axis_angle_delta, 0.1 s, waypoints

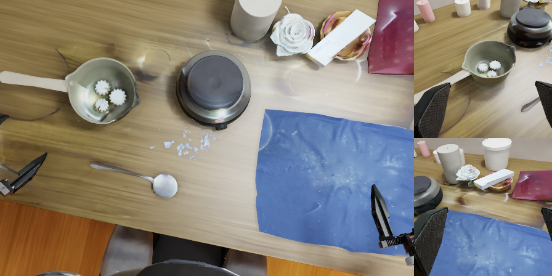R 230 -277 189, 89 38 -27, 37 -93 -7, 82. L 183 281 168, 78 -46 -42, -52 -85 -3, 76. Camera 141 33 870, 14 -2 -99, 21 -98 5

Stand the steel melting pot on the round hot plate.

left position: 1.0 0.2 -1.0; rotation: 0.67 0.36 -0.65 6.7; gripper: 7.6
